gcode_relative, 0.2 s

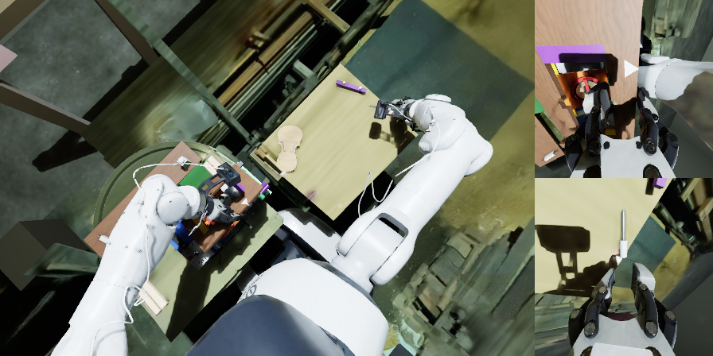R 113 -796 83, 30 -25 -92, 52 -77 38, 28. L 292 -74 328, -48 -27 -83, -87 -1 50, 45. Camera 231 -151 1132, 7 -8 -99, -73 -68 0

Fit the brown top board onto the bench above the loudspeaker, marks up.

T2 G91 G1 X0.4 Y-0.3 Z-5.7 A-0.1 B0.1 C0.0 S0.0
